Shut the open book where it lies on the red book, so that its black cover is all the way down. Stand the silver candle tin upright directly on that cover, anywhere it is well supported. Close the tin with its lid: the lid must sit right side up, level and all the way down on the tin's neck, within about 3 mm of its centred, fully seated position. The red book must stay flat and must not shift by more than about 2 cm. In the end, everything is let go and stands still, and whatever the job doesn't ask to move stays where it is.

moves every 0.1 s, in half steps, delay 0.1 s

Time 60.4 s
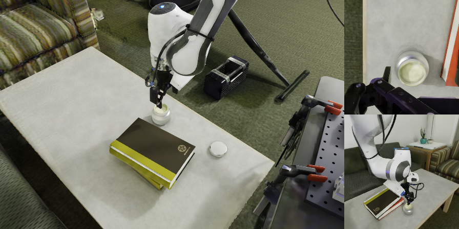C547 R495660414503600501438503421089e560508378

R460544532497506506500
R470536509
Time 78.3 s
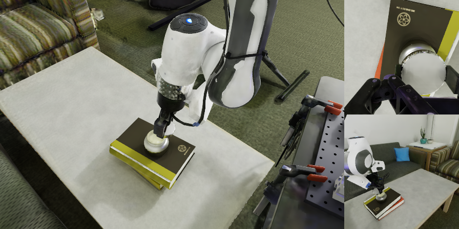C547 R493644367485599505462499408064e547483350

R472530514
R481526515
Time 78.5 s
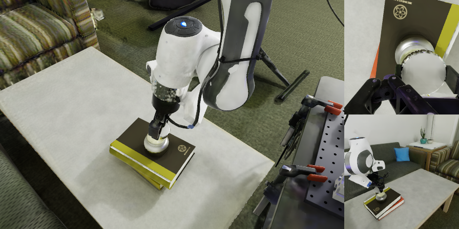C547 R490645367484599506462499407064e546485350

R484520514
R484518514
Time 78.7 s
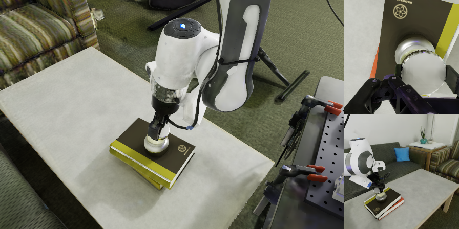C547 R490645367484599506462499407064e546486350

R484516514
R486516512
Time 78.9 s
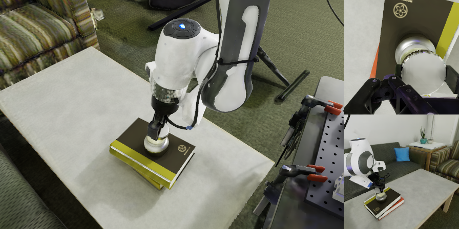C547 R489646368484599506462499407064e545486350

R493514509
R497508506
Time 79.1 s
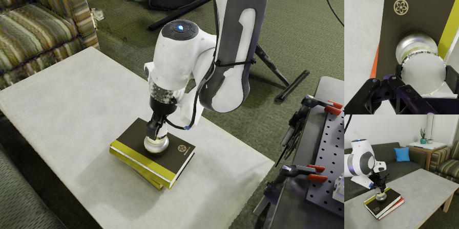C547 R488647368484598506462499408064e545488350

hold
hold
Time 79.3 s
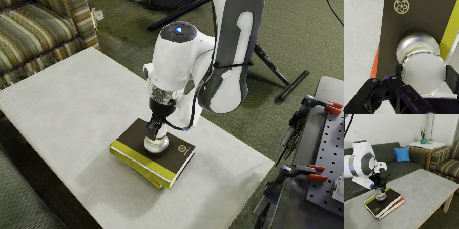C547 R488648369484598506461500408064e544489350

R502496498
R502496498
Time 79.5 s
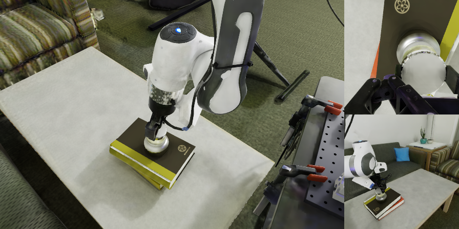C547 R487648369484599506461500408064e544489350

R502496498
R502496498
R502496498
R502496498
R502496498
R502496498
R502496498
R502496498
R502496498
R502496498
R502496498
R502496498
R503498496
R503498496
R505512495
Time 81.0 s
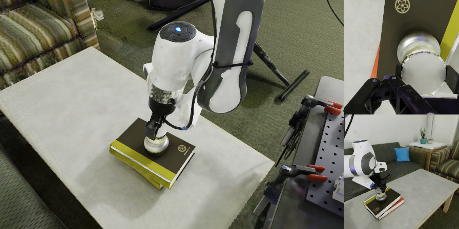C547 R487648369484599507461500408064e545488350

R505524493
R503534494
